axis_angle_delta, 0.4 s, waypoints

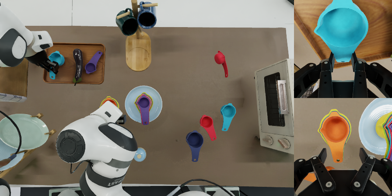R 453 149 98, 17 -1 -99, 5 -100 1, 77. L 678 456 46, -23 7 -97, -32 -95 0, 36. Camera 461 -5 753, 11 0 -99, 0 -100 0

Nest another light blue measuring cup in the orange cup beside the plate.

right position: 6.1 -12.5 1.2; rotation: 0.04 0.22 -0.97 16.7
left position: -4.3 -5.2 5.8; rotation: 0.15 0.44 0.89 5.3; gripper: 0.0
